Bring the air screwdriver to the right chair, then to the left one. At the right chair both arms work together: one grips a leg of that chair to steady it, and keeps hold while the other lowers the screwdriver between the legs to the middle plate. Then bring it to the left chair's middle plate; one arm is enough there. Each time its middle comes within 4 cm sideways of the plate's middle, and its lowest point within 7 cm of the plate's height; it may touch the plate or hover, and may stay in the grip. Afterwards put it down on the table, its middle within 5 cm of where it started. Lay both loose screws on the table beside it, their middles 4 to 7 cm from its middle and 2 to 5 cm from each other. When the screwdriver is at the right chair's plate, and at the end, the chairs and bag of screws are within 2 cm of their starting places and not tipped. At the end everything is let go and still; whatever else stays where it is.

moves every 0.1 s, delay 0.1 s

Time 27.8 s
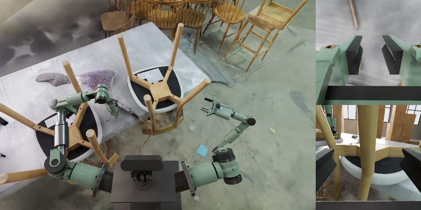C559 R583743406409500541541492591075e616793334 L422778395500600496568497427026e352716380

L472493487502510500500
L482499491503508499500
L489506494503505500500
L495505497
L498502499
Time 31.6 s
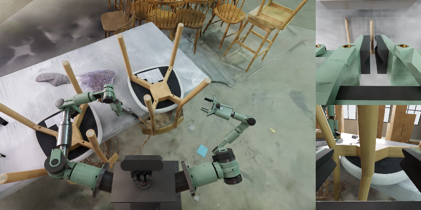C559 R583743406409500541541492591075e616793334 L434783401500600500582500443006e362718383

L500510500
L500505500
hold
hold
hold
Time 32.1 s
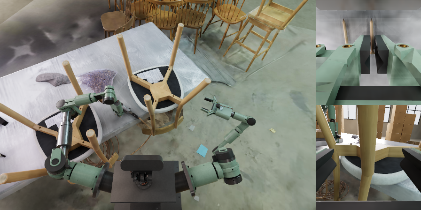C559 R583743406409500541541492591075e616793334 L434786401500600500582500443006e362720383

L500500500501500500514
L500500499501500500511
L500493500500500500510
L500487500
L500477500
L500470500
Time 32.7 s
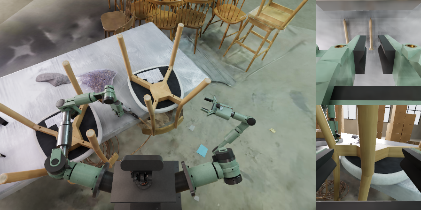C559 R583743406409500541541492591075e616793334 L434782401500600500582500443015e362717383

L500468501501499500540
L500470500501500500540
L501474500500500500540
L500478500500500500531
L500484500500500500519
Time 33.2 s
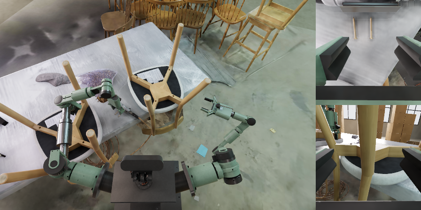C559 R583743406409500541541492591075e616793334 L433768401500600500583500444060e364710384

L500488500501500500510
L500494500
hold
hold
hold
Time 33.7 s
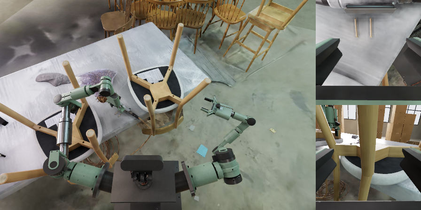C559 R583743406409500541541492591075e616793334 L434764401500600500583500444074e364707384

hold
hold
hold
hold
hold
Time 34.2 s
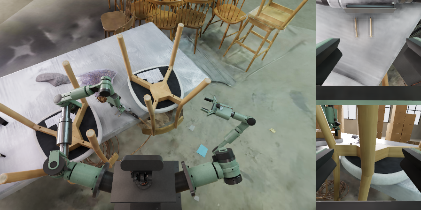C559 R583743406409500541541492591075e616793334 L434764401500600500583500444074e364707384

hold
hold
hold
hold
hold
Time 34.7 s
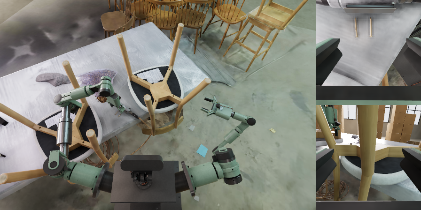C559 R583743406409500541541492591075e616793334 L434764401500600500583500444074e364707384

done
